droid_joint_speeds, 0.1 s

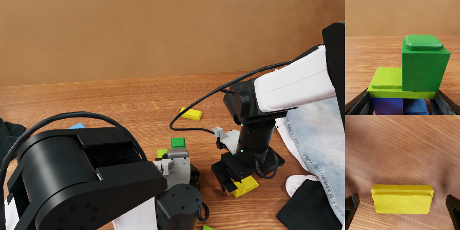R joints 9 103 57 -44 0 -15, 292 -201 17, 0 0 -100, 40 -92 0, 92. L joints -60 136 44 82 -60 -7, 336 -42 50, 100 1 -8, 1 -100 -2, 61. Camera -56 -36 543, 75 -3 -66, -6 -100 -3

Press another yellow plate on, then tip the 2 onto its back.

[-0.01, 0.04, 0.00, 0.03, 0.01, -0.02, 0.02, 0.00, 0.00, 0.00, 0.00, 0.00, 0.00, 0.45]
